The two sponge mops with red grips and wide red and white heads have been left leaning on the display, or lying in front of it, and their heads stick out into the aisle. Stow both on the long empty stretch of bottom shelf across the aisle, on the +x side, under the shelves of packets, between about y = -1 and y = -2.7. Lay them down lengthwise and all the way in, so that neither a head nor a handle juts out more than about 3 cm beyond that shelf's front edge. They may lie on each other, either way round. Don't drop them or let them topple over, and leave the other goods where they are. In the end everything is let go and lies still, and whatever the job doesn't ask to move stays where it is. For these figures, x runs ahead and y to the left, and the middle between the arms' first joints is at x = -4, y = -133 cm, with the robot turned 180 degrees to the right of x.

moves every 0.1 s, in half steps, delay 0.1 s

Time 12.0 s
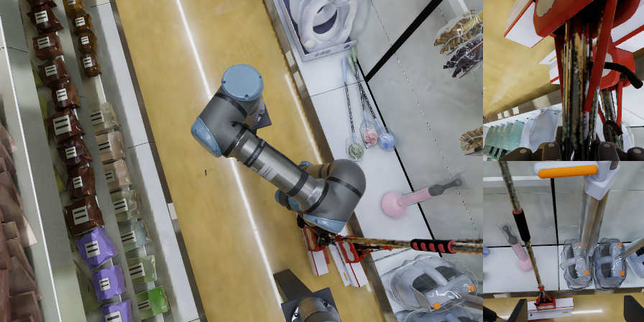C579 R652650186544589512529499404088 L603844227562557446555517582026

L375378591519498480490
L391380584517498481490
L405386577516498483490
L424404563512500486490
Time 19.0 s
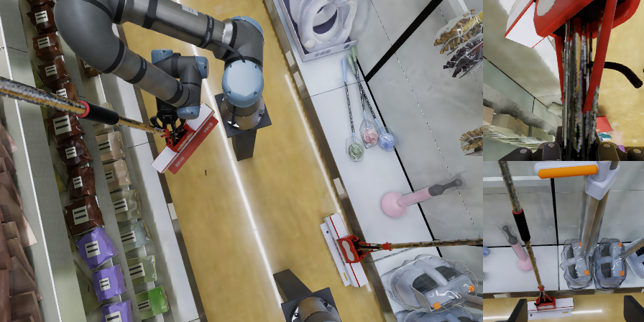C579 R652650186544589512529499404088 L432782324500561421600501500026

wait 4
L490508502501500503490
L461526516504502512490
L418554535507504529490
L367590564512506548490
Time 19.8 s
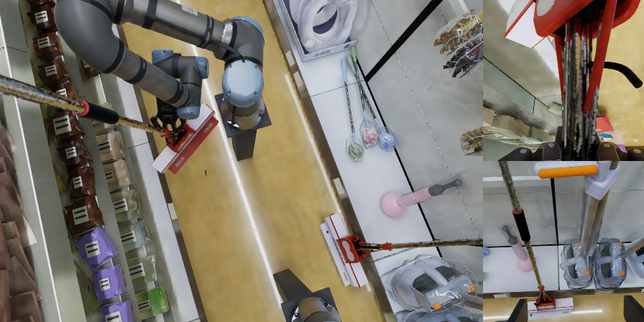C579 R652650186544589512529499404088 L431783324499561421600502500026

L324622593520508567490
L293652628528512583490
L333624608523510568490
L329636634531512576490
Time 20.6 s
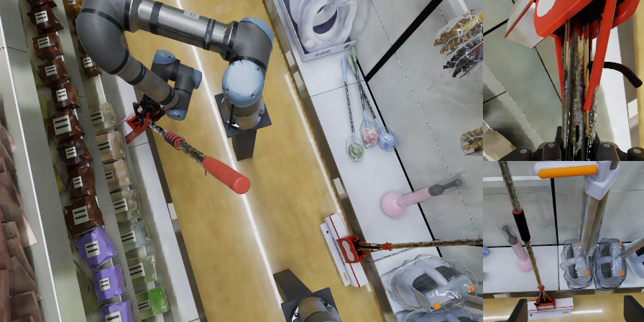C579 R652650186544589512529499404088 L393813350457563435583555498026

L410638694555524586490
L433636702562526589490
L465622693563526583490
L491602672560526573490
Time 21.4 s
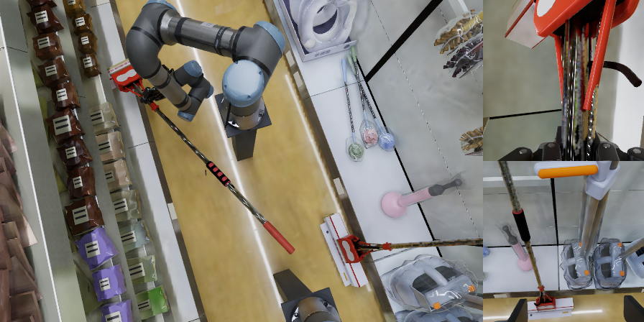C579 R652650186544589512529499404088 L382841390414542472538590520026

L502508520510504508490
L500502511505502504490
L497498507
L496498505
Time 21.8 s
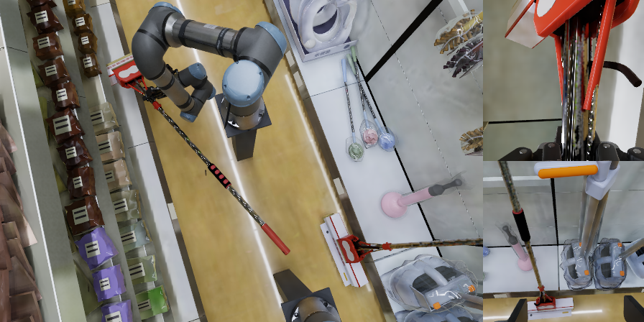C579 R652650186544589512529499404088 L383842392412540474535591523026

L496498505
L497498503
L497498503
L497498503
L497498503
L495496502
L495496502
L497498503
L497498503
L487504505
L464522513505506498490
L426550526509514495490
L383580536512522492490
L341602542515530489490
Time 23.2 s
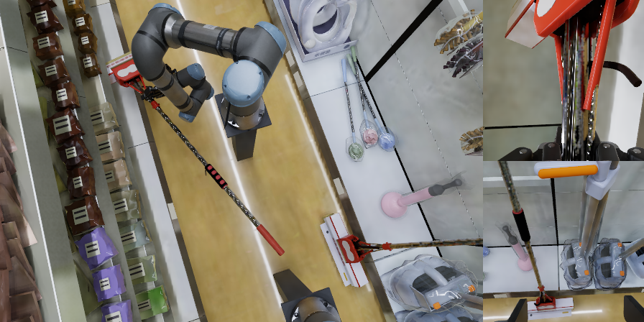C579 R652650186544589512529499404088 L378845395412542478537590524026

L308612543518536488490
L285612538522542490490
L275600525523544492490
L277582510524546495490
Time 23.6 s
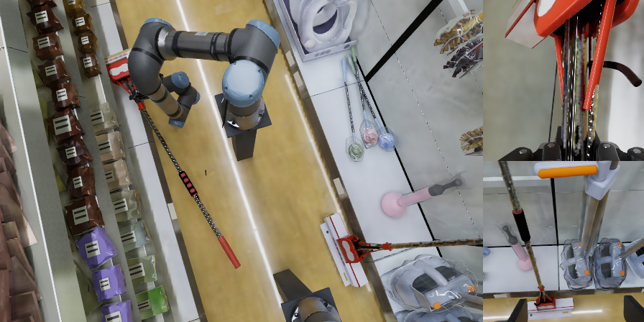C579 R652650186544589512529499404088 L355859400412547496545586525026

L292560495522544499490
L316540484522540500490
L350522476516534502490
L389510475512526503490
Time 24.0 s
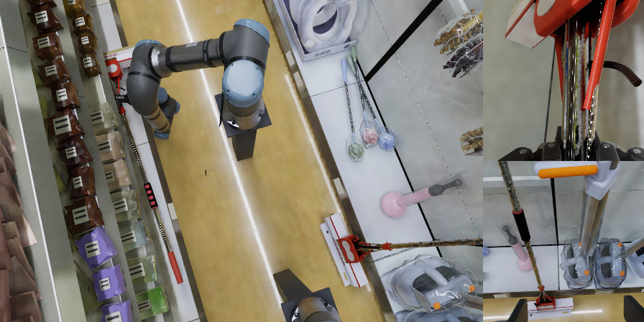C579 R652650186544589512529499404088 L333866400413548513550583524026

L428504481507518503490
L458500487506510502490
L477500493504506502490
L489500495
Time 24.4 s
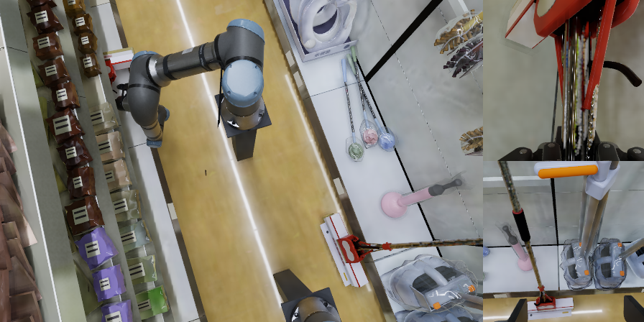C579 R652650186544589512529499404088 L322867398414546523551583523026

L494500498
hold
hold
hold
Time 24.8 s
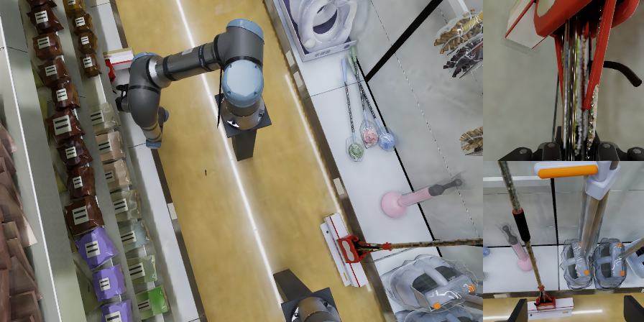C579 R652650186544589512529499404088 L322868398414546524551583523026

hold
L487502495499500497490
L478506491500500494490
L468510489501500492490
L470508489500500494490
L469514491503500493490
L473522493504500491490
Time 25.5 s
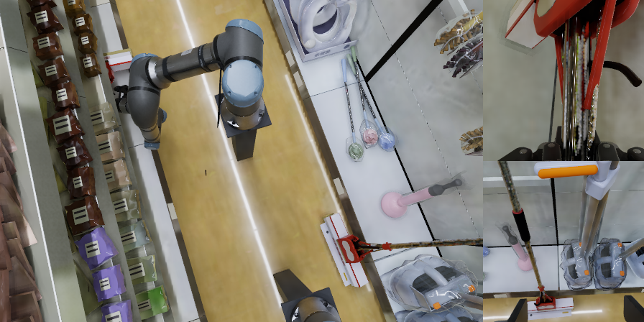C579 R652650186544589512529499404088 L319869397416548524553581523026

L481532494504498491490
L491542496504498491490
L494540498503498493490
L498528499502500494528
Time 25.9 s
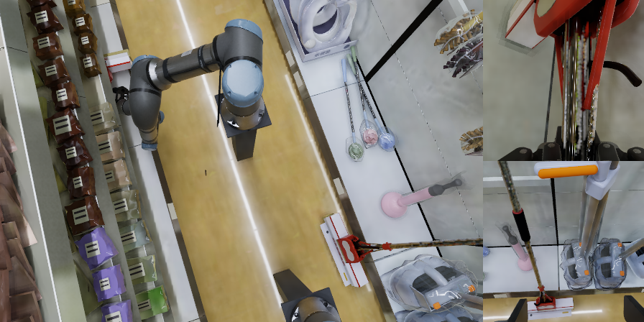C579 R652650186544589512529499404088 L316872396417551525556579525026

L498518499502500496528
L500510500501500498528
L500506500499500497528
L502504501498500499526
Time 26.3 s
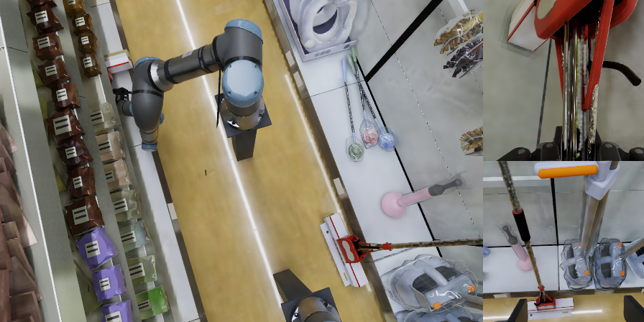C579 R652650186544589512529499404088 L316875396418552525557578525037

L502504501499500497509
L502504501
L502504501
hold
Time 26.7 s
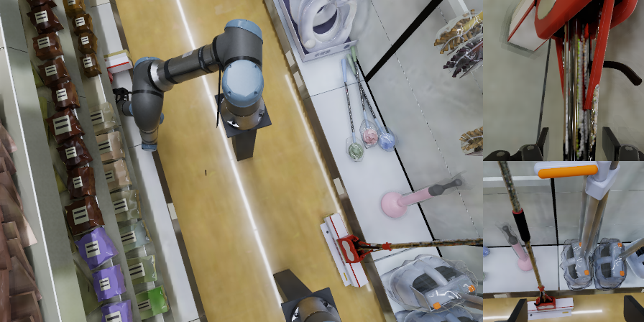C579 R652650186544589512529499404088 L316875396419552525558578525054

hold
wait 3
L512494498500500500516
L521486496500500500516
L529480493499500502516
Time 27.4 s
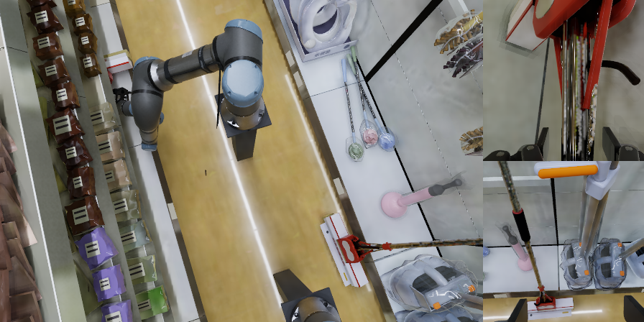C579 R652650186544589512529499404088 L316875396419553525558577525054

L535476489499500502516
L538474488501500503506
L538474486
L540472487
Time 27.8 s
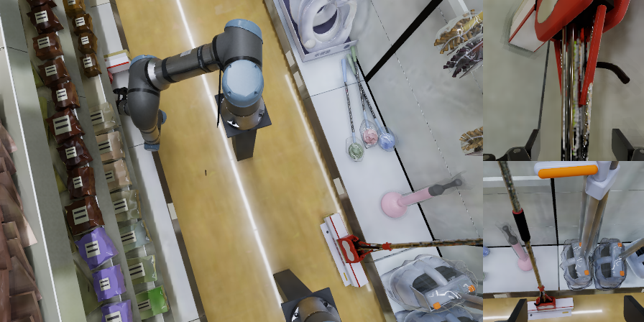C579 R652650186544589512529499404088 L321873395419553525558578525070

L536476487
L526482489
L516488492
L509492495
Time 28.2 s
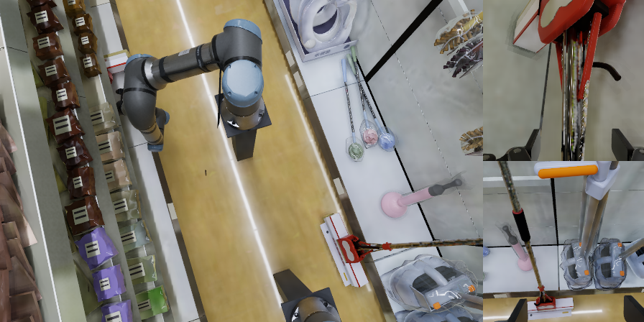C579 R652650186544589512529499404088 L325870394418552525558578525070

L503496497
hold
hold
hold
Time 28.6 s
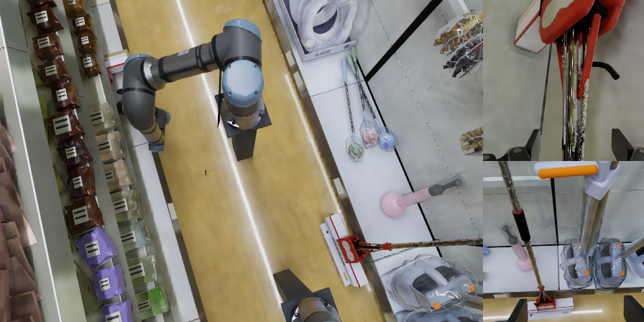C579 R652650186544589512529499404088 L326869393418552525557578525070

hold
L502502479497498501500
L518506427492492503500
L546510354484482508500
L588514274475472513500
L583514301478474510500
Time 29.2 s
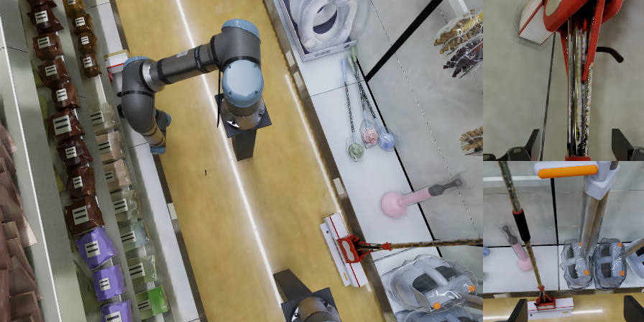C579 R652650186544589512529499404088 L327869385417551521555580525070

L619510257470466514500
L597506320476474510500
L637498282468466510500
L677488258459460509500
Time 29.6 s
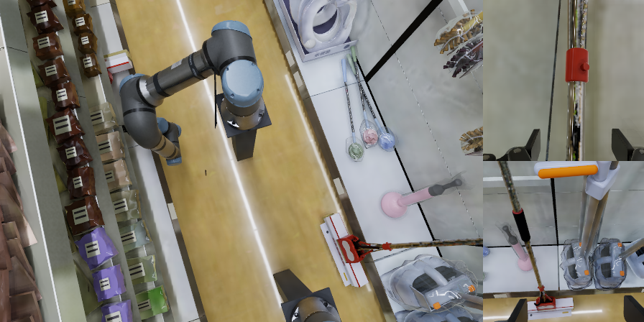C579 R652650186544589512529499404088 L338870359412548505548585522070

L652488303467466506500
L685474296461460505500
L701462309460458503500
L663468354467466501500
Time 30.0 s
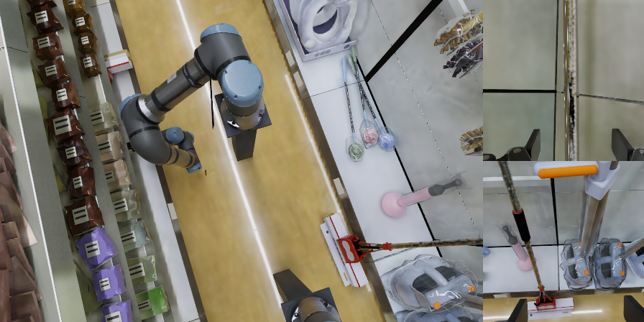C579 R652650186544589512529499404088 L357868333411544485541590516070

L669460367468464499500
L653460393471468497500
L627466419476474496500
L592476445484480498500
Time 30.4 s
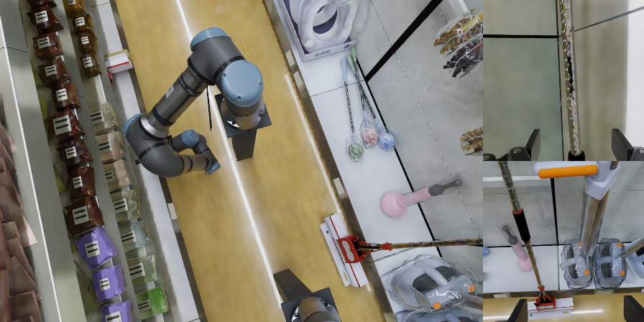C579 R652650186544589512529499404088 L379863314415539464539592508070

L558486470490488498500
L532494485494494498500
L518498494
L509500499
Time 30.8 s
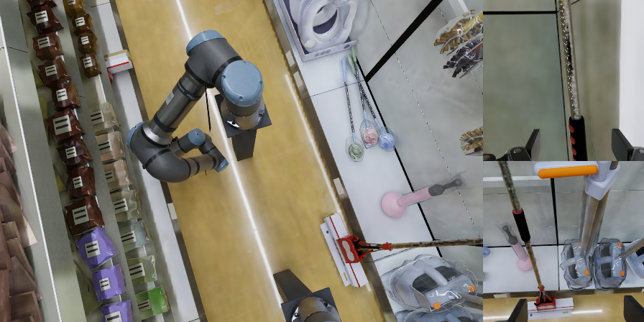C579 R652650186544589512529499404088 L385861310417538458539592506070

L506502500
L504502502
L504502502
L504502502
L504502502
hold
hold
L503502503
L501502503
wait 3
L505502493500498500500
L512500470498492499500
L525498435495486496500
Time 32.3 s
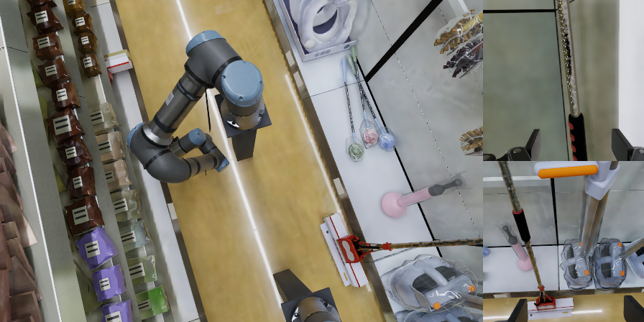C579 R652650186544589512529499404088 L386861309418538458540592506070

L544496390492476494500
L569492347487466490500
L596490308485456485500
L626486277482448482500
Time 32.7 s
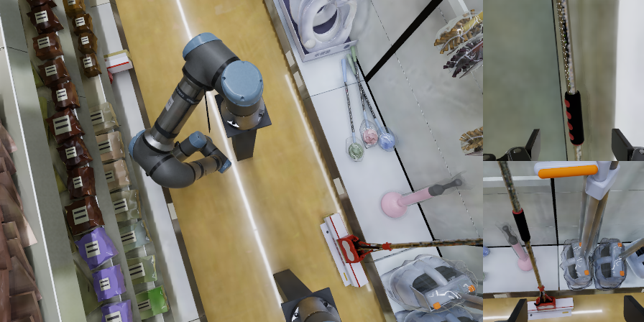C579 R652650186544589512529499404088 L391861298423539450542591507070

L608488320486458486500
L635486307486452481500
L669484300485448479500
L641486340488458482500
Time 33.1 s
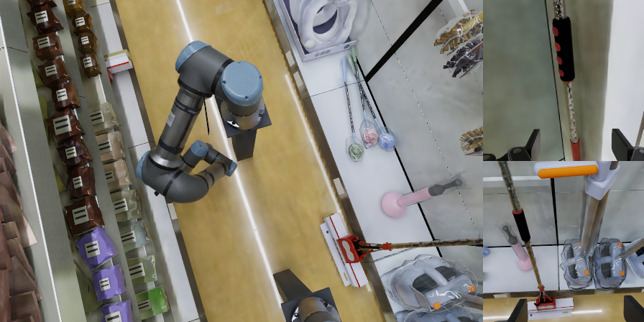C579 R652650186544589512529499404088 L405859275437540433546588510070

L679486326488450478500
L715484323489444474500
L678486360491454479500
L718484357493448475500
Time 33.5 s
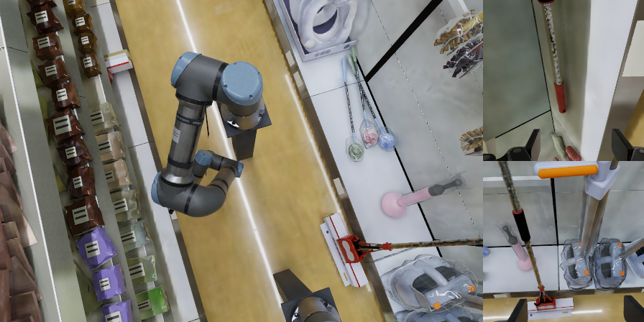C579 R652650186544589512529499404088 L426858254456542420552584516070

L750482364494444474500
L705486395496454479500
L736484404497450475500
L755484418500446474500
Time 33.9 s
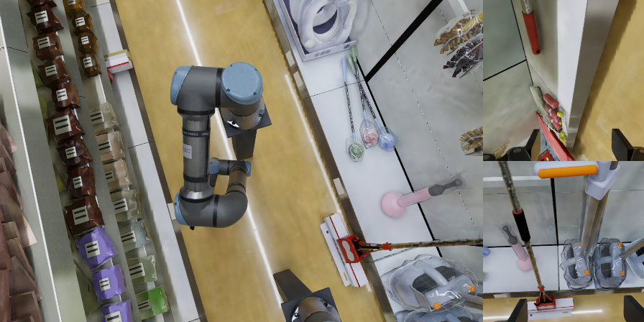C579 R652650186544589512529499404088 L455856236481543412556579526070

L707486441500456478500
L728484452501454477500
L736484469504452476500
L749484481506450476500
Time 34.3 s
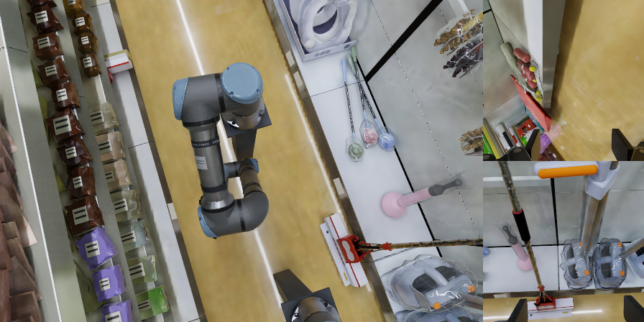C579 R652650186544589512529499404088 L479855230501544410557574537070

L743484494507452477500
L721486506507456479500
L683488514507464483500
L635490513505472487500
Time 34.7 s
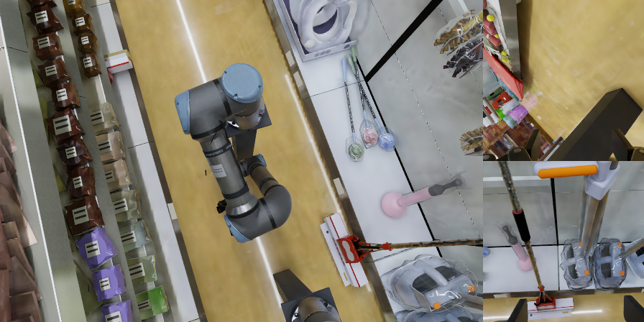C579 R652650186544589512529499404088 L510853228525546414555566551070

L587492510503482493500
L552494506502490494500
L527496503501494498500
L515496500
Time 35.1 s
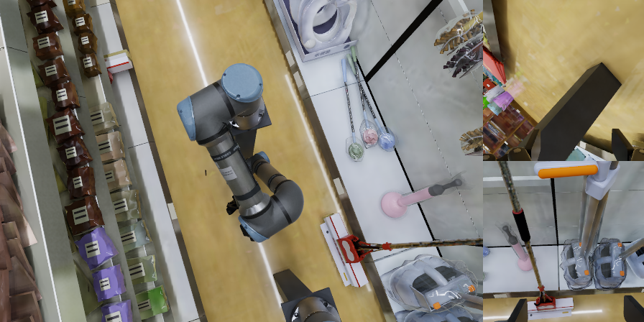C579 R652650186544589512529499404088 L520853230532546417553564556070

L509496499
L505498498
L505498498
L503498499
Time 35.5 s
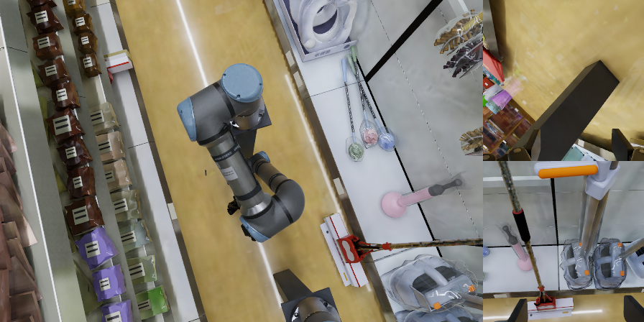C579 R652650186544589512529499404088 L521852230533546417553564556070

L503498499
L503498499
L503498499
L503498499
L503498499
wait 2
L527498487502498496500
L601492460505492487500
L713484431512484477500
L700484436511484479500
L804468432519476471500
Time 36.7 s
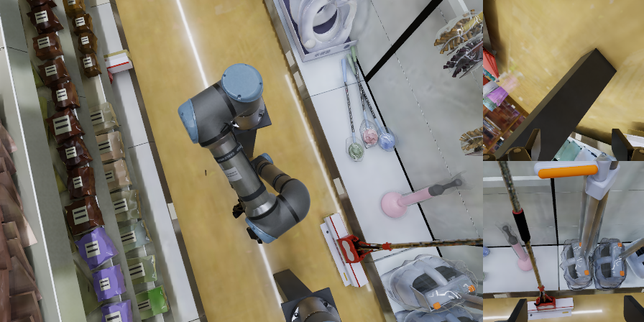C579 R652650186544589512529499404088 L536851225539546420554559560070

L743472454516482478500
L840452471522476473500
L769460485517482479500
L704468494513486484500
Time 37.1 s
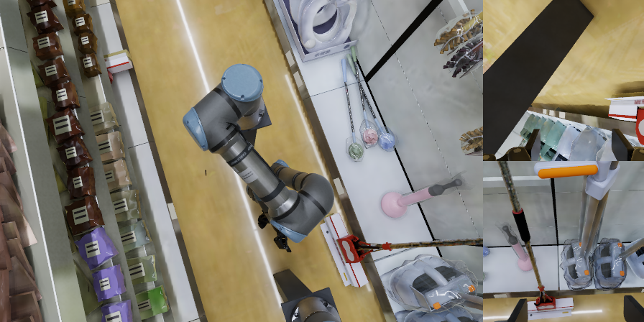C579 R652650186544589512529499404088 L570847219551547428553549569070

L773448521519482480500
L712458522515486485500
L796436555522480479500
L731448549518484484500
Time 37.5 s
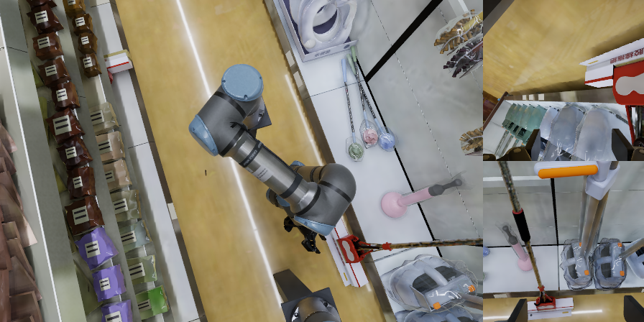C579 R652650186544589512529499404088 L598842221559548435552540576070

L758436573520482483500
L690452560514486486500
L664456558513488490500
L609470541509492493500
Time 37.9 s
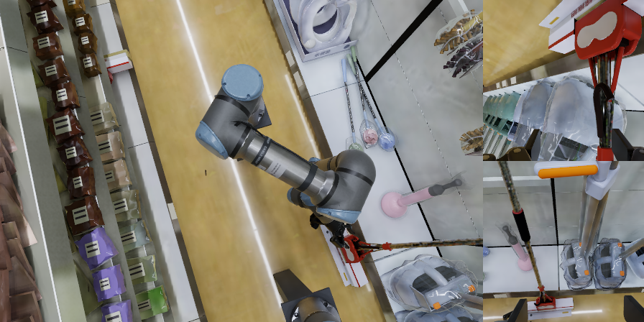C579 R652650186544589512529499404088 L623836227566548442549532581070

L569480527506496496500
L538490514
L519494506
L508498501
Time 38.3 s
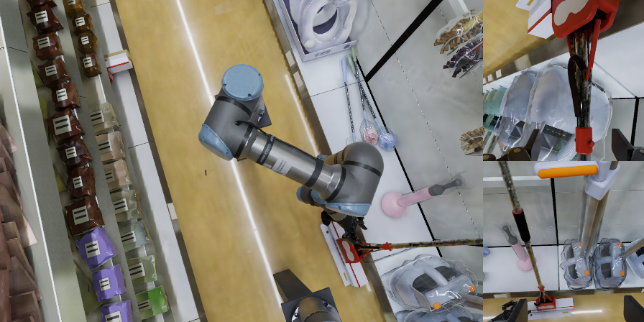C579 R652650186544589512529499404088 L634833231568548445547528583070

L504500500
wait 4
L507508494
L527528483
L553554468500498500500
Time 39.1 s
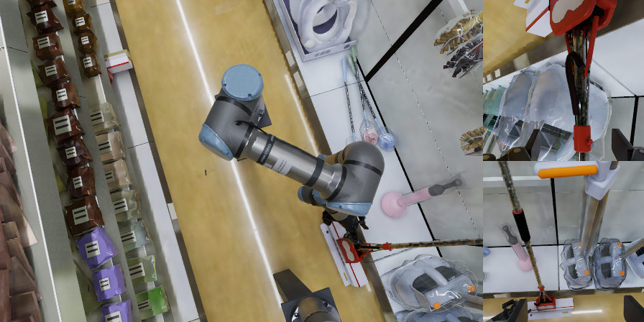C579 R652650186544589512529499404088 L635833231568548445548528583070

L578582453500496500500
L597600439500494500500
L607606430500494500500
L606600429502494501500
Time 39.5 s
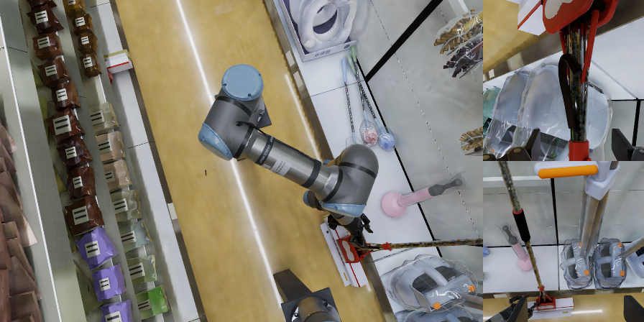C579 R652650186544589512529499404088 L644841226569548446547528584070

L592586435502494501500
L571564450
L544542467
L524526480
